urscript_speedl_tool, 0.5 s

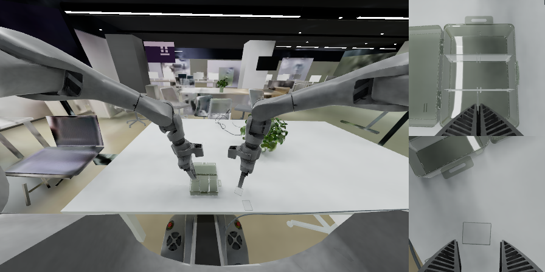R 209 521 414, -1 100 0, 45 0 89, 52. L -47 518 436, 25 97 0, 1 0 -100, 1. Base. Camera 601, 1 50 87, 100 -2 0

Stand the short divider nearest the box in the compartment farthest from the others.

speedl(in_tool([-0.003, -0.003, 0.003, 0.01, -0.02, 0.00]), a=5) # right
rq_move(146) # right
speedl(in_tool([0.000, -0.001, 0.005, 0.00, 0.00, 0.01]), a=5) # left
rq_move(255) # left
set_base([0.000, 0.000, 0.000])
